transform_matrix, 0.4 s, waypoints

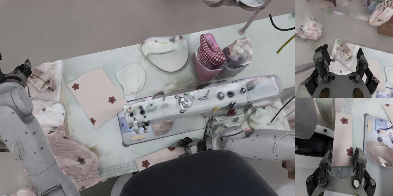R 165 -80 15, 0 81 -59, 98 12 17, 68. L 578 412 201, 74 20 -64, 26 -97 0, 84. Camera 211 25 1006, 20 -4 -98, -22 -98 0
right matrix: -0.212 0.977 0.000 0.165 0.573 0.124 0.810 -0.080 0.792 0.172 -0.586 0.015; gripper: 0.068
left matrix: 0.621 0.261 0.739 0.578 0.169 -0.965 0.200 0.412 0.765 0.001 -0.644 0.201; gripper: 0.084

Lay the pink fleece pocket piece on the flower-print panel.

right matrix: -0.207 0.978 -0.014 0.157 0.557 0.130 0.820 -0.084 0.804 0.162 -0.572 0.029; gripper: 0.054
left matrix: 0.621 0.261 0.739 0.578 0.170 -0.965 0.199 0.412 0.765 0.002 -0.644 0.201; gripper: 0.085
